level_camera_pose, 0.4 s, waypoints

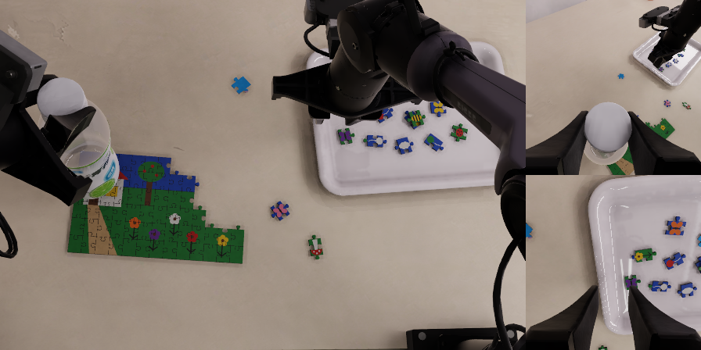R 159 778 303, 0 100 0, 100 0 0, 29. L -118 597 232, 48 67 57, 77 -1 -64, 40. Camera 836, 9 96 28, 100 -9 0
R540695326500600500600500500029 L470649308548567557577499436040

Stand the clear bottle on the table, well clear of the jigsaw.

R528694331500600500597499523027 L457649317535567566589499454029
